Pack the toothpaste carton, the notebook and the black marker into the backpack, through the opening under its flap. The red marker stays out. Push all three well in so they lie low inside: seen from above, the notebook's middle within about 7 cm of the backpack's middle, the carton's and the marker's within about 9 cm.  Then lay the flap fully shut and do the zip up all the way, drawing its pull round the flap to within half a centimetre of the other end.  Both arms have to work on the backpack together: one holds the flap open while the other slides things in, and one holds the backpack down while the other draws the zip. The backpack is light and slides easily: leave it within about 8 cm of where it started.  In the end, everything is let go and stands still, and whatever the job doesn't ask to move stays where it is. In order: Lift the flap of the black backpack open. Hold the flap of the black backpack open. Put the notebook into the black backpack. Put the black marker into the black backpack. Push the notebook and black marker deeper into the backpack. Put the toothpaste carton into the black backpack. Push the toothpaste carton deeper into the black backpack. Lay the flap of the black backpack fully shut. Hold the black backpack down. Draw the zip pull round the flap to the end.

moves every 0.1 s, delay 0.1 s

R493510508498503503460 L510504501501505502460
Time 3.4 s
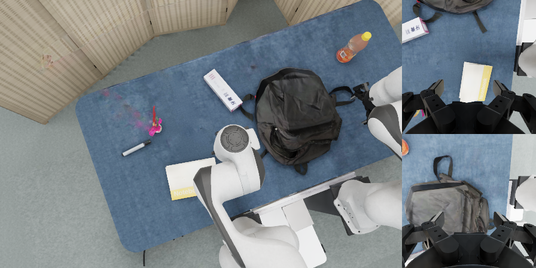C581 R639773316502600496532495405085e674686207 L519772278500600499532499405085e555687166

R485520516496506506460 L519508502503511503460
R480529522494508508460 L526511502504515505460
R476537528492509509460 L532514500504517505460
R474541531491510510460 L533516497505518506460
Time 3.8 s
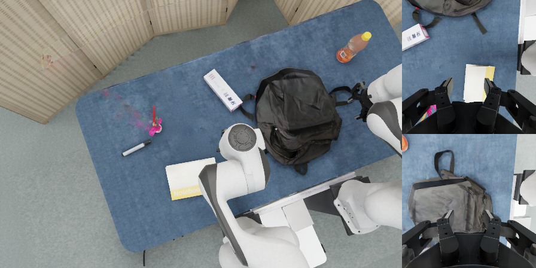C581 R636778320494600494527496404042e672683213 L525774280497600501522501402043e554687165

R473539532491510509460 L531515495505518506460
R472538532491509509473 L530514495506519506472
R471537532491509510488 L530514495506519506485
R472535531492508510500 L528513495506518506500
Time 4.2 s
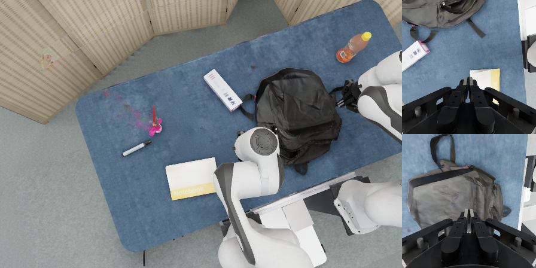C581 R629788328483598488518491402001e668679229 L534777281493600505504506400001e553689161

R473536532492508510500 L529514495506519506500
R473538532492508509500 L530515495506519506500
R475536530493507508499 L528514495506518506500
R476538530493507508499 L531516496506520507499
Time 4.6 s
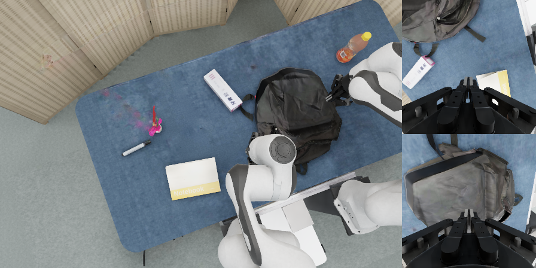C581 R622797335472594483510485402001e664679244 L544781282490599512485510402001e550691158

R476540530494507508499 L534517497507523508499
R482532523495505506499 L525513496505518506499
R485532520496503505499 L527514496506519507499
R486532517497503504499 L529515497506521507499
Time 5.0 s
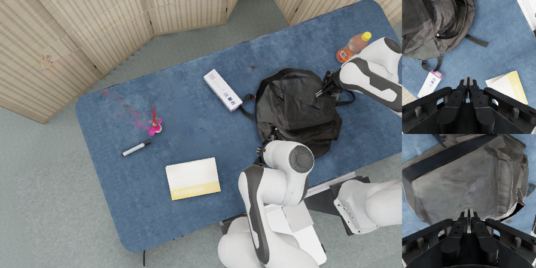C581 R617806341464591480506480402001e659681257 L554785282487597518467513407001e547691157

R489532514498502503499 L534517499507524509499
R492533511 L538520499507526510499
R494533508 L539521499507526510499
R495532506 L540522501507527510499
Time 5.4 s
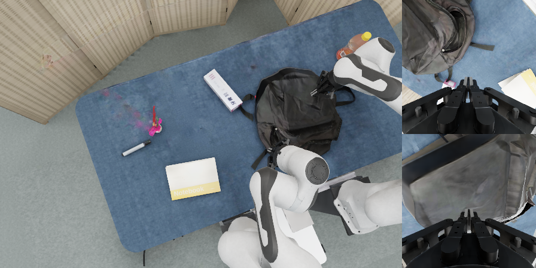C581 R615814343462590479504479402001e656683265 L566788283486594530445517419001e545691156

R495524505 L541524502506527510499
R495516504 L542526503504527510499
R495509504 L543528503503527510499
R494505504 L544529503503527509499
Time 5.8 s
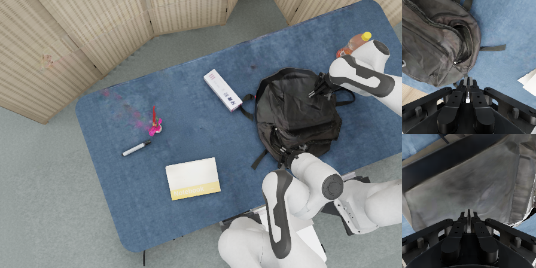C581 R615819344462590478504478403001e654684269 L578793284487590542424518438001e546690159

R494504504 L545529503503527509499
R495505503 L545529503503527509499
R495505502 L544528504503526510499
R495506502 L544527506503525509499
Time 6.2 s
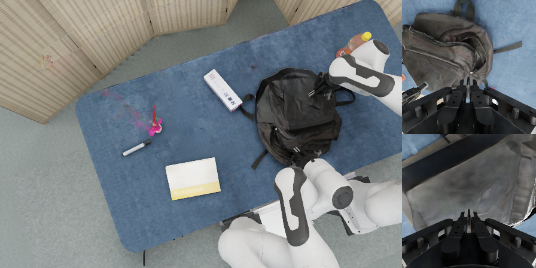C581 R615819344462590478504478402001e654684269 L592799284492586551408513463001e552686167

R495506502 L546526507503524509499
R495506502 L548525508502524508499
R495506502 L546527507502522507499
R495506502 L542527506501520505499
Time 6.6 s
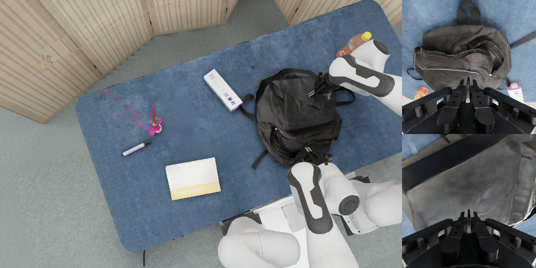C581 R615819344462590478504478402001e654685269 L605805285497582558401505488001e564686173

R496506502 L530521505500513503499e533502528
R498505502 L523521504499509502499
R499503502 L520520503499507501499
L519520501499506501499
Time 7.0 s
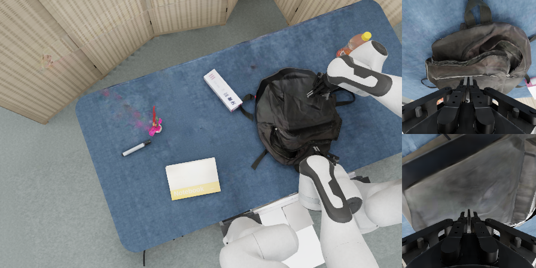C581 R614820344462590479504479402001e653685270 L613810286501580559400501501001e575688178

L514516501499504500499
L509513502
L506511502
L504510503501501501499
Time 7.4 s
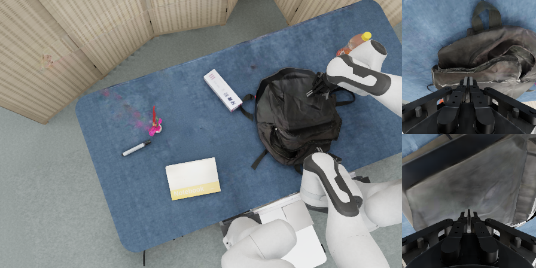C581 R614820345462590479504479402001e653685270 L617815286504582558400501505001e581690182

L503510503
L503509504
L502508505
L502508506503501501499
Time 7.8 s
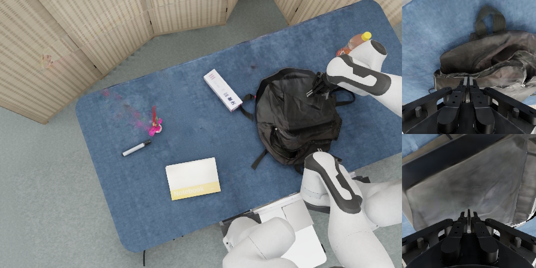C581 R614820345462590479504479402001e653685270 L618818285504583556400501506001e584691183

L500505506503501501499
L498503506503500502499
L497501506503499502499
L498500505503499501499
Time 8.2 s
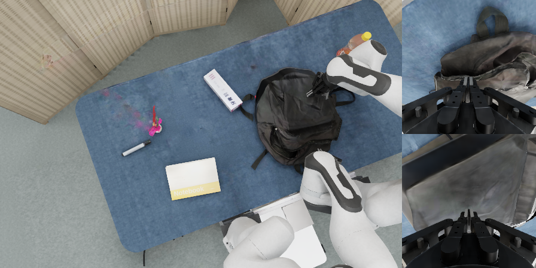C581 R614820345462590479504479402001e653685270 L619820285505582556400501506001e586692184

L499500505503500501499
L498500505503500501499
L498500505503500502499
L498500505503500502499
L498500505503500502499
L498500505503499502499
L498500505503499502499
L498500505503499502499
L497500505503499502499
L497500505503499502499
L497500505503500502499
L498500504
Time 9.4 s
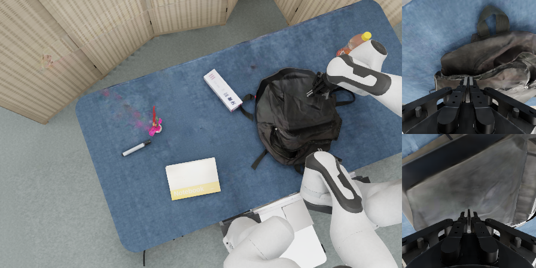C581 R614820345462590479504479402001e653685270 L619819286505582557400501506001e587693183

L498500504
L498500504
L499500503
L499500503
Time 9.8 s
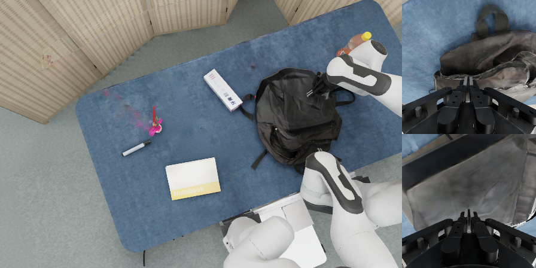C581 R614820345462590479504479402001e653685270 L619819286504582558400501506001e588693183

L499500503
L499501503
L499501503
L499500503
L499500503
L499500503
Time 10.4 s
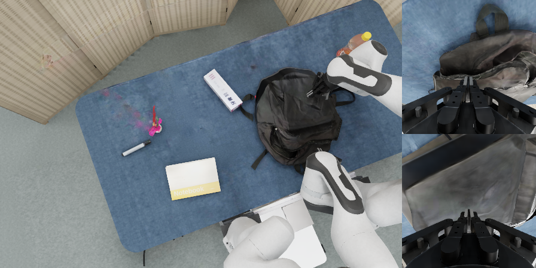C581 R614820345462590479504479402001e653685270 L619820286504581558400500506001e588694183

L499500502
L499500502
R500502500 L499506503
R500505500 L499512505
R500507500 L499517506
R500509501 L498520508
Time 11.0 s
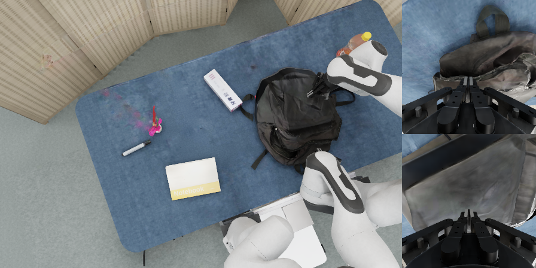C581 R614820344461590478504478402001e653685270 L619822286504582557400501506001e591695183

R500510502 L498520509
R500512503 L498520510
R499514504 L499518510
R499516505 L500516510
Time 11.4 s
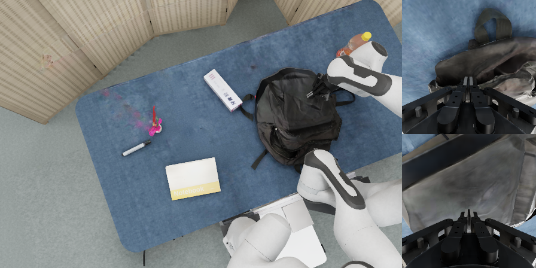C581 R614821343461589478504478403001e653685270 L618829287504582557400500507001e598701185

R499518506 L501513511
R499520506 L502511511
R500523507 L503508512
R499526507 L503506513502499498499
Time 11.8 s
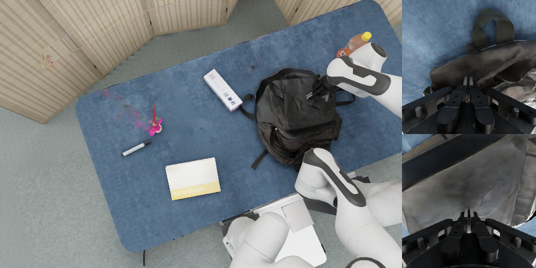C581 R614823343460589478504478403001e653686271 L617833288503582557400499507001e604706186

R499526507 L503503514502499498499
R499529507 L502500515502499498499
R499528507 L502497515502499498499
R499527507 L503495514
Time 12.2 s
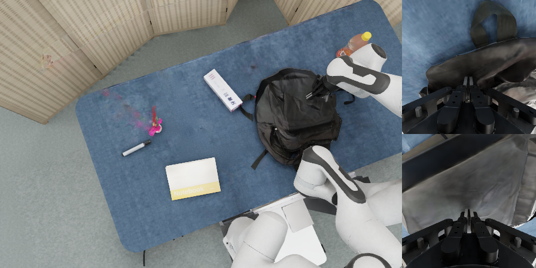C581 R614823343459589478504478403001e653686272 L616834291502582557400499506001e606708188

R499526507 L503493512
R499526507 L503491512
R499526506 L503488513
R499526506 L502485514
